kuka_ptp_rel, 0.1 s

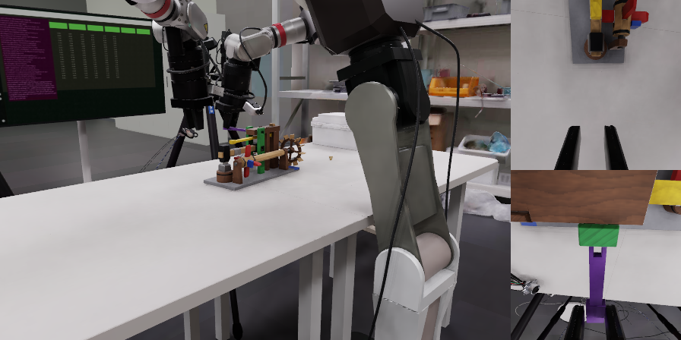R joints -82 -23 75 -67 124 -66 -29, 423 6 154, 22 3 -97, -14 99 0, 19. L joints -50 70 -56 -114 -115 -66 -62, 292 227 183, 2 -13 -99, -99 -12 0, 22. Camera -592 821 316, 72 -66 -24, -68 -74 0

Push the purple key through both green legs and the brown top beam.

R: PTP_REL {A1 0.05, A2 -0.13, A3 0.04, A4 -0.34, A5 0.06, A6 -0.09, A7 0.18}
R: GRIP(7.0)
L: GRIP(21.7)
